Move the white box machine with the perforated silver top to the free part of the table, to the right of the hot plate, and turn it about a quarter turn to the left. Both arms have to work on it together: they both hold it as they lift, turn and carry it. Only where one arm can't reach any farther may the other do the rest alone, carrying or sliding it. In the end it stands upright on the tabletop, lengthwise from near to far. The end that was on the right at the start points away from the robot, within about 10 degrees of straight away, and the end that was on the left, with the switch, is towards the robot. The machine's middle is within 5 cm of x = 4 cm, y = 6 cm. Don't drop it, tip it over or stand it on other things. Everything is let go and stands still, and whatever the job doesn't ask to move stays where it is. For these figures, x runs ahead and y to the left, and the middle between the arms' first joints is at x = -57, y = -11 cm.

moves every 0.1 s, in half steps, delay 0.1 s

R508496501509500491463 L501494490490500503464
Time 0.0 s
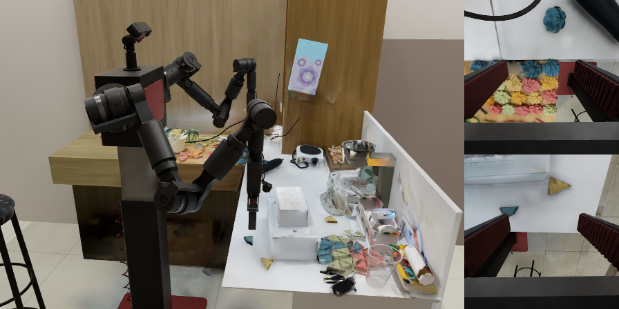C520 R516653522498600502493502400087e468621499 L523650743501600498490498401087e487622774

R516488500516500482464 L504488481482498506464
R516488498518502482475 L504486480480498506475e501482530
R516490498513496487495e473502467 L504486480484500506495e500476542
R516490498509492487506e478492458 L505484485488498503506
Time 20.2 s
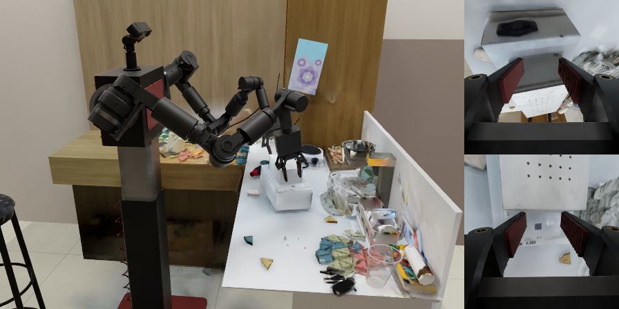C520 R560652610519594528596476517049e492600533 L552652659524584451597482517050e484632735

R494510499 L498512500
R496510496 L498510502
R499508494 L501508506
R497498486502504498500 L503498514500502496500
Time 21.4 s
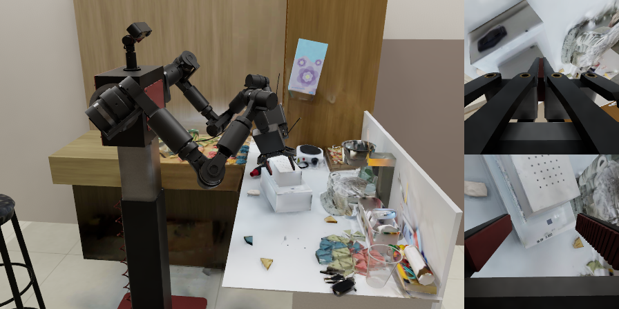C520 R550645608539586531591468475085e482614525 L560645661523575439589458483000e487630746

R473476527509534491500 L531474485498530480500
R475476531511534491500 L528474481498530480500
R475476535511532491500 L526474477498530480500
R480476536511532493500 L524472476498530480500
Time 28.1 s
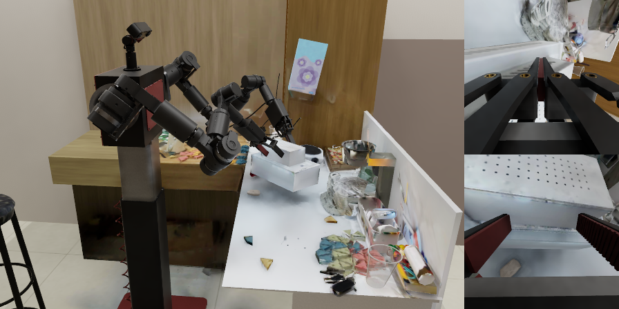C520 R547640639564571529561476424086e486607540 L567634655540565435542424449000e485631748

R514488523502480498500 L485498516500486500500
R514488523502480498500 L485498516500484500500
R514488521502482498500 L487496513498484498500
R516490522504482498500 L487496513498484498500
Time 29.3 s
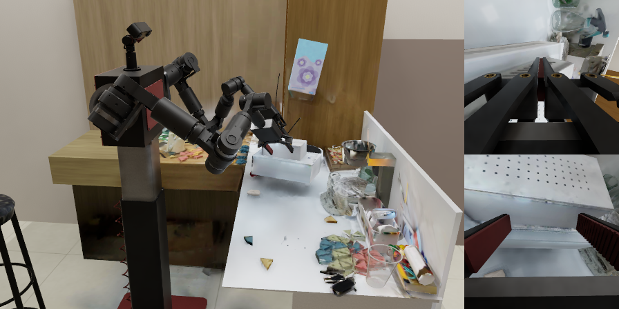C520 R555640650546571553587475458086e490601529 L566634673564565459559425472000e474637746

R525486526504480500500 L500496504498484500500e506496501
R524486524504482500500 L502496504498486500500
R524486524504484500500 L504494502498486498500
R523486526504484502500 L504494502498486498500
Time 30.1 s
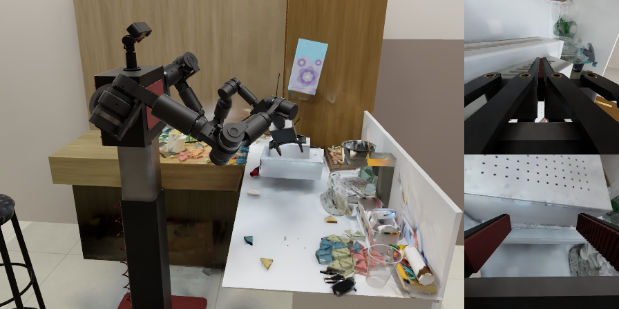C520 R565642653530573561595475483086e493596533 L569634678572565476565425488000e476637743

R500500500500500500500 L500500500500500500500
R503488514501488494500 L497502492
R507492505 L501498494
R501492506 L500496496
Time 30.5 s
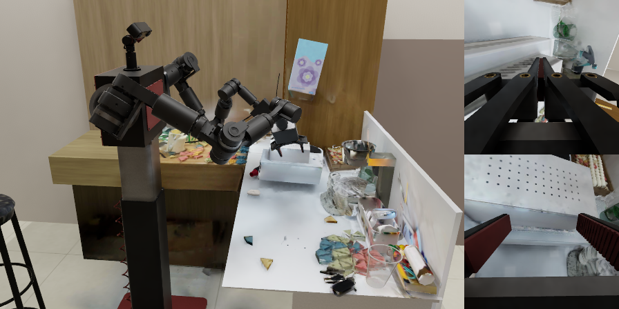C520 R566642654529573563596474486086e493596535 L569634678572565477564424488000e476636743

R500496502 L500498498
hold
hold
hold
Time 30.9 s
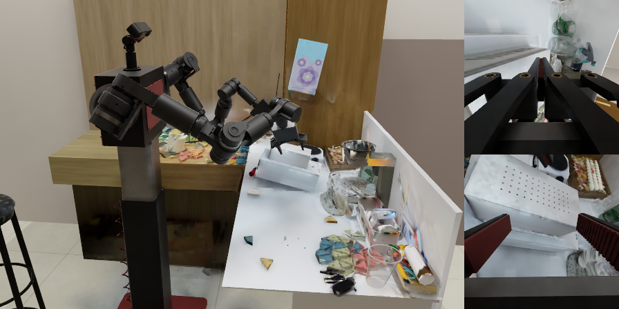C520 R566640656529571564596475485086e493596535 L569634677572565475564424488000e477636743

R498504496502502504500 L505498512500502504500
R497510490503504506500 L510498523501504508500
R497512492503502506500 L510498521501502508500
R499514492503502506500 L508502519501502508500
R497514494503504508500 L508504523501504508500
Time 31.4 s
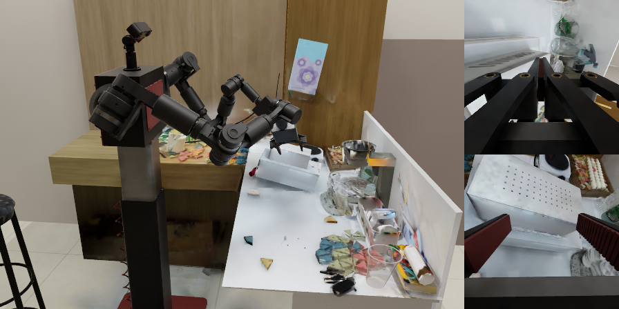C520 R564641655527571565596478483086e492597534 L570633680568568474567427487000e480634744

R497516494503504508500 L508504523501502508500
R498516498503504506500 L508512519501502508500
R498518498503504508500 L506520516501504510500
R498516498503502508500 L504520516501502510500
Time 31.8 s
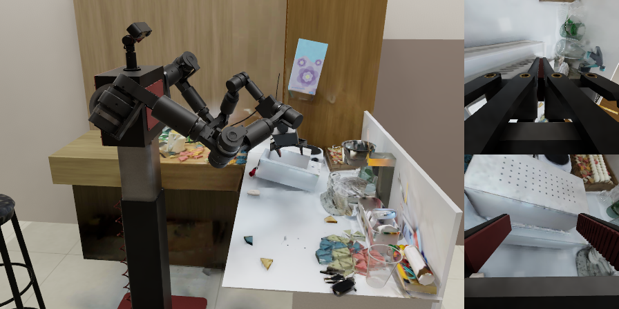C520 R565645654526571565597484479086e492599533 L572636684562573472572433484000e482633746

R498516502503502506500 L501520510501502506500
R498516504502502504500 L498524504501502506500
R496516502502502504500 L496524502
R498514504 L496522498
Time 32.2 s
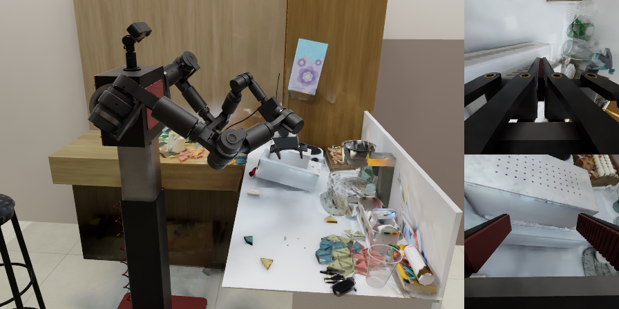C520 R564647654524571566597488478086e491600534 L572639685559576472574435483000e483633747

R499512506 L496520496
R499510506 L495518494
R498510504 L496516496
R501508506 L495512494
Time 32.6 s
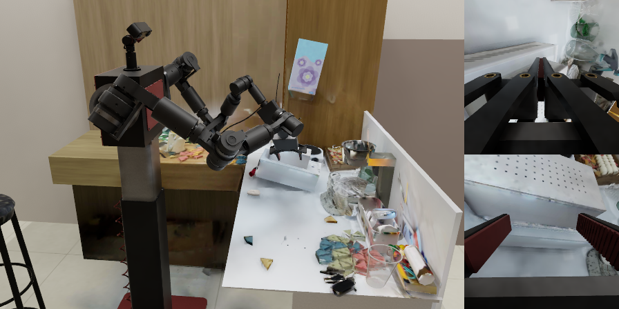C520 R564649655524570567597489477086e490601535 L571643685559576472575436483000e480634748

R501506506 L495510492
R501504506 L497508490
R500502504 L497506494
R500502504 L499504494
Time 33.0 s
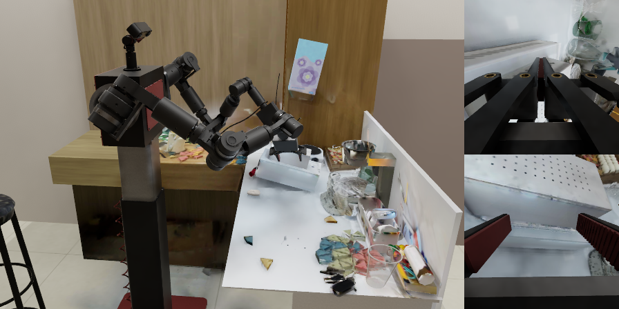C520 R564651656524570567597489477086e490602536 L570645684559576472575436482000e479635747

R501500508 L503504492
R501500508 L503502492
R501500506 L503500494
L502500496
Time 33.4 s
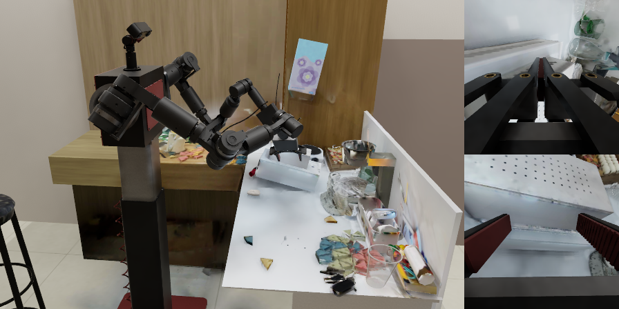C520 R564651657524571567597489477086e490601537 L571646682559576472575436482000e479635747

R500498504 L500500496
R500498504 L499498494
R500496504 L499498494
R500496504 L499498494
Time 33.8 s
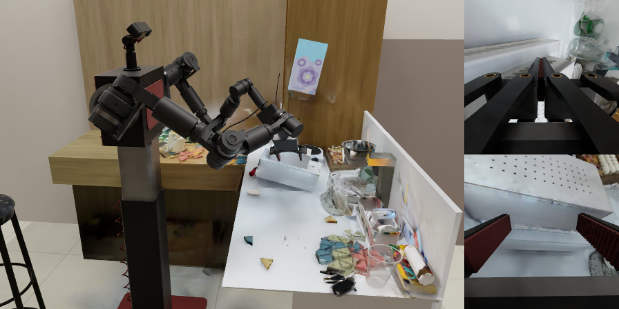C520 R564651658524571566597489477086e490601538 L571646682559576473575436483000e479635746

R500498504 L499498494
R500498504 L499498494
R502494504 L499498492
R502494504 L497498492
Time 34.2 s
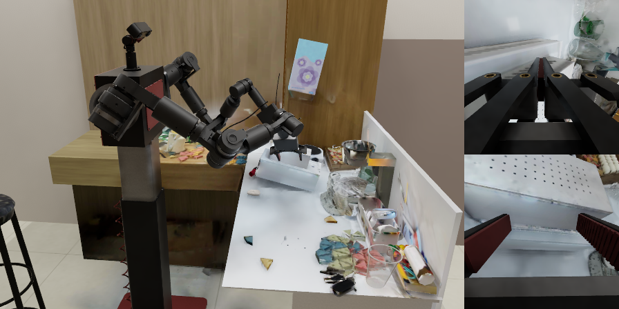C520 R564651658524571566597489477086e491601538 L571646682559577474575436483000e479635745

R502494504 L497498490
R500496504 L499498492
R500494504 L499500492
R501494506 L497498488
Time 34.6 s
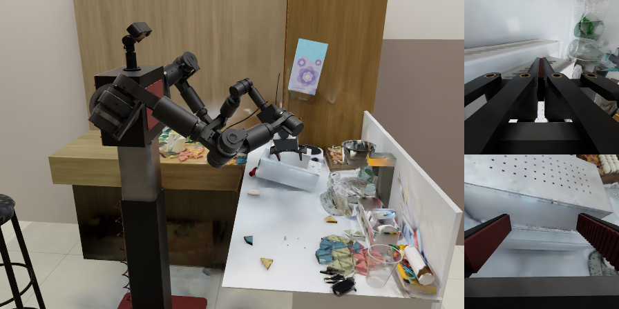C520 R564651658523572566597489477086e491600538 L571646682559577474575436483000e480635745

R501494506 L497498488
R503494506 L497498488
R502496504 L497498488
R502494504 L497498490e508494503
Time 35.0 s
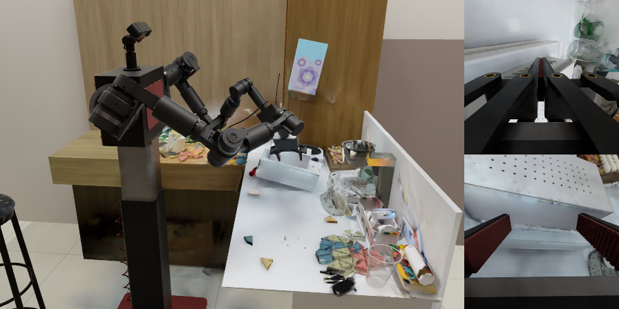C520 R564651658523572565597489478086e491600539 L571646682559577475575437483000e480634745

R500496504 L497498490e508494503
R500496504 L499498490
R502494504 L497498490
R502496504 L497498490
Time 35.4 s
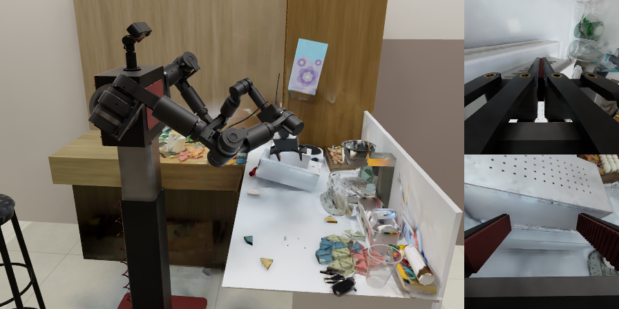C520 R565651658523572565597489478086e491600539 L571646682559577475576437483000e480634745

R500496504 L499498490
R500494504 L497498488
R502494504 L497498490
R501496506 L497498490
R501492508 L497496486
R503486508 L498494484
R503488508 L499494486
R503486508 L499490486
R503480510 L498486484
R503476508502502498500 L499482486
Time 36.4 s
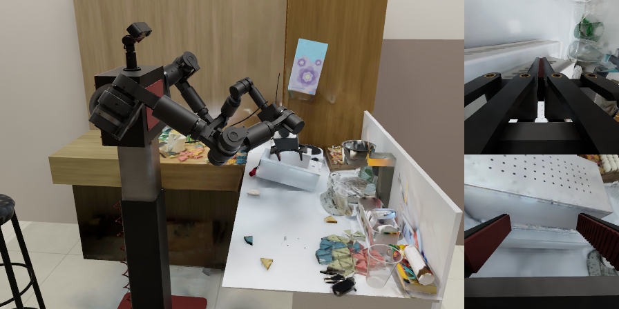C520 R565650658523573564597489478086e491599539 L571645682559577476576437483000e481634745

R503472508502502496500 L499480486498504496500
R505472508503498494500 L499476486497502494500
R507472507503498494500 L499476486
R505478508 L499484486
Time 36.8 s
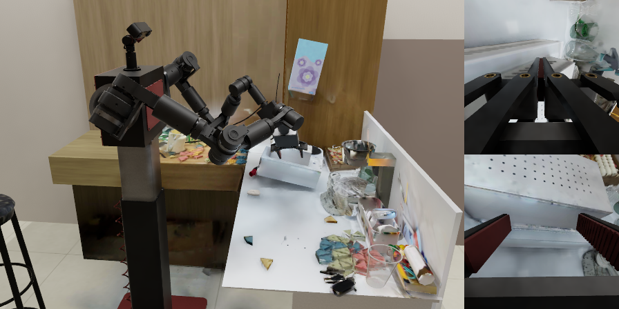C520 R566647657525572564597486478086e492598539 L572642682560576476574436483000e483633744

R503484508 L499492486
R501488508 L497496486
R501490508 L497496486
R501490508 L497496486
R501488508 L497496486
R501488508 L497496486
R501488508 L497496486
R511486505502492498500 L503492486498496496500
R522482504501486494500 L507488485497488492500
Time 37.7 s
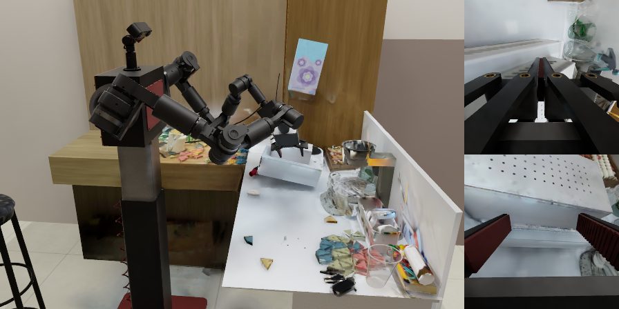C520 R566646657525572564597485480086e492597539 L572641682561576477574435484000e483632743

R529480505503488494500 L510488483497488492500
R527484505504488496500 L512490483497490492500
R519486506502492498500 L508492483497492494500
R519488506504492498500 L508496483497494494500
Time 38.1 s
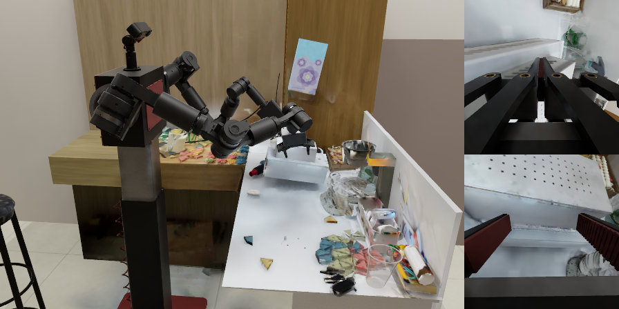C520 R572645656522572566597480490086e494594542 L575639681567572483572431491000e483633741

R523490506504490496500 L512498483497492494500e504496500
R517490506504494498500 L508498483498494496500e508494501
R511498509504496496500 L507506485499498494500
R511508509503496494500 L505514485497498490500
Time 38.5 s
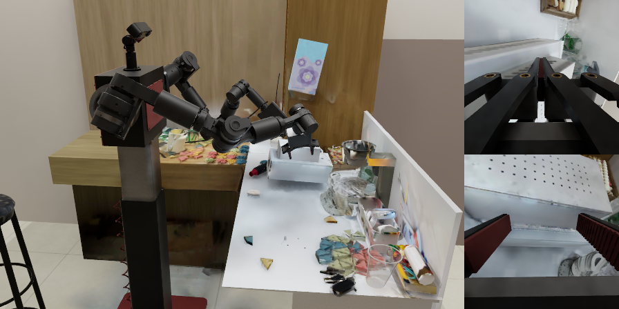C520 R576646655520571567597476496086e494592546 L577640681571569488570428496000e482633741

R505516510503498494500 L499522486497500490500
R497518510503500494500 L493526487497502492500
R495510511 L493518487
R495508511 L495518486e494502519
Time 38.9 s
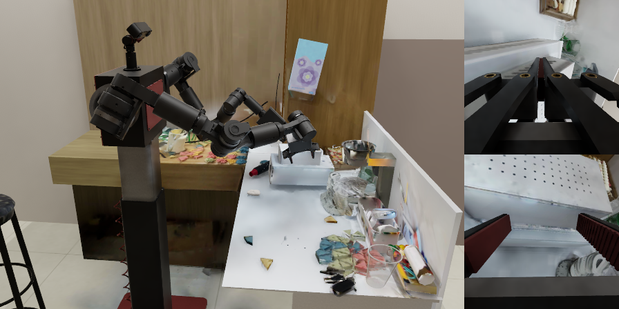C520 R577650655522570568596473497086e493594545 L577645681574566489566425497000e477635744

R497512508502500498500 L496520484e494502521
R497508508 L497512486
R495504507 L497510490
R494506505 L497510492
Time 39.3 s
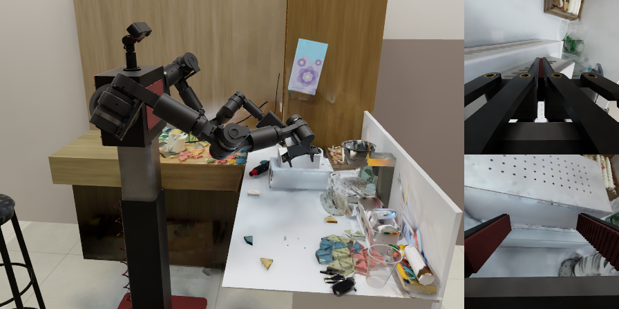C520 R576654655523570567596472497086e492597545 L577649681574566489566425497000e476636747

R494512501 L498512496
R494512499 L500512502
R496512496 L501510508
R495514494 L499508512
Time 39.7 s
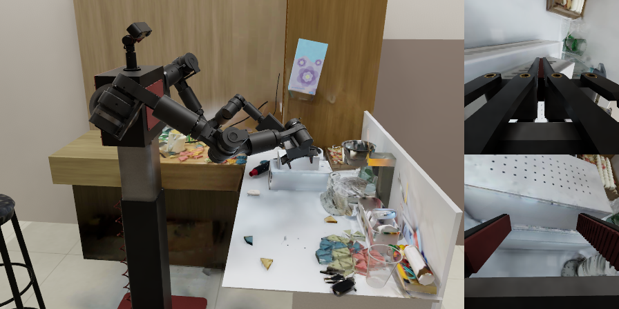C520 R576656656523569569596471496086e491599543 L577651681575565487566425497000e474637749

R501504488 L495498515
R504492481 L494490519
R501464474 L484464520500500498540
R501440468 L476440522500500498540
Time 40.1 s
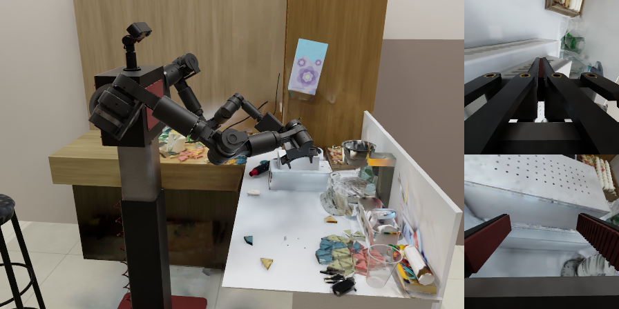C520 R575654653522568570596472497086e491599540 L574647683575564484565424498007e474637751

R502424464 L466424522500500500540
R502414462 L458414520500500500540
R503422466 L461422514500500498540
R501436472e506486483 L467432509498500498533
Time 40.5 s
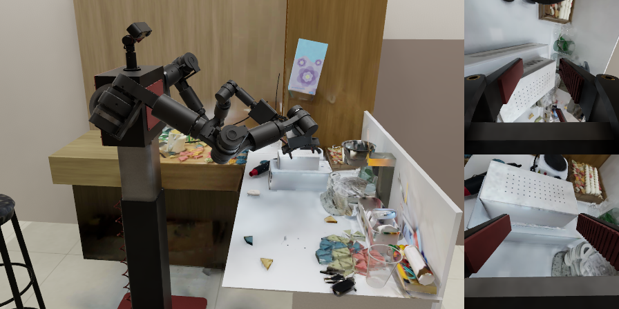C520 R575639647522568570596472497086e493596534 L567634687575564485565424497060e477635749

R500466484e501498494 L482462504498500500517e509496473
R502488496 L496488498500502500506e498502484
hold
hold
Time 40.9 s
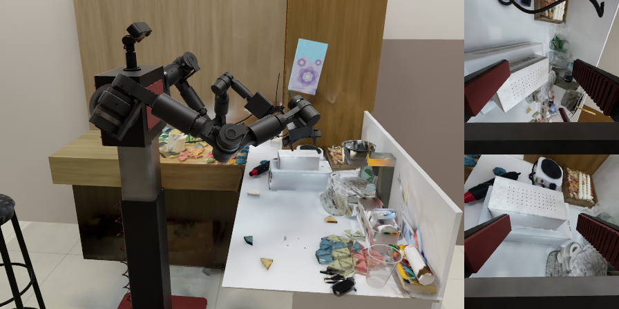C520 R575631645523567570596471497086e494594532 L564627688575564484564423497084e480634745

hold
hold
hold
hold
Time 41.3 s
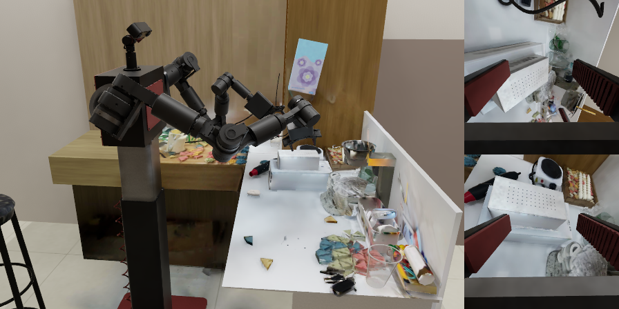C520 R575631645523567570596471497086e494594532 L564627688575564484564423497084e480634745

hold
hold
hold
hold
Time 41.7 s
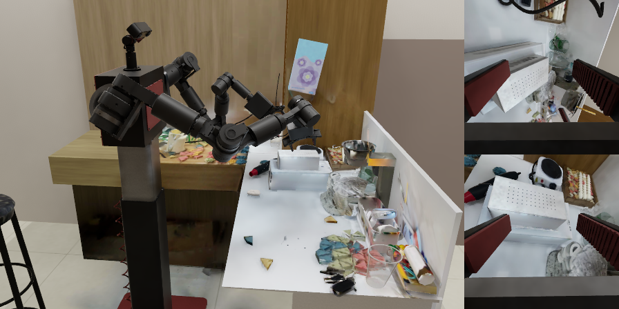C520 R575631645523567570596471497086e494594532 L564627688575564484564423497084e480634745

hold
hold
hold
hold
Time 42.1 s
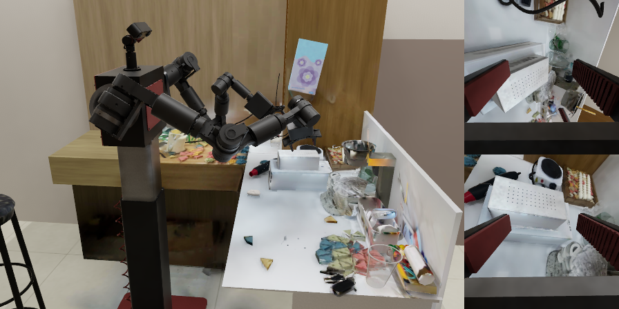C520 R575631645523567570596471497086e494594532 L564627688575564484564423497084e480634745

done
